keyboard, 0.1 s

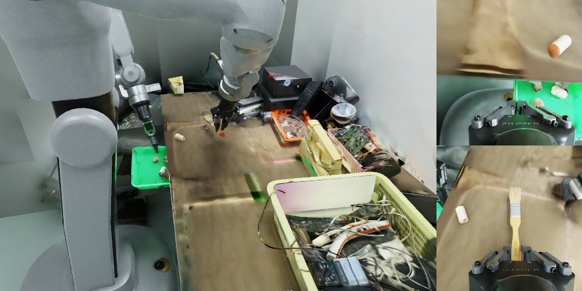R 1 546 962, -19 90 40, 92 1 40, 17. L -228 659 1001, 32 81 -49, 16 -56 -81, 5. Camera 600, 0 54 84, 100 0 0

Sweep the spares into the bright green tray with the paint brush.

R> d5 f1 w5 x17 L> x5
